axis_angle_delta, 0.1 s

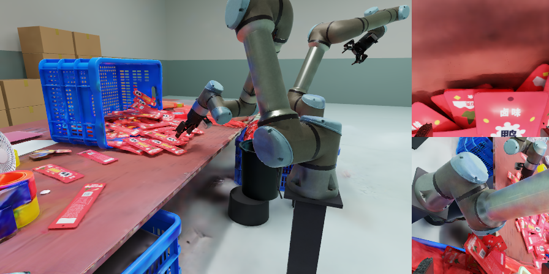R -178 -669 845, 58 58 -57, 69 1 72, 88. L 596 42 464, 60 -12 -79, 20 98 1, 87. Camera 62 1084 790, 35 -90 -28, -93 -36 0

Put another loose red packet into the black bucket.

right position: 0.0 0.0 0.0; gripper: 8.8
left position: 1.6 2.4 0.5; rotation: -0.23 -0.70 0.68 3.9; gripper: 8.8
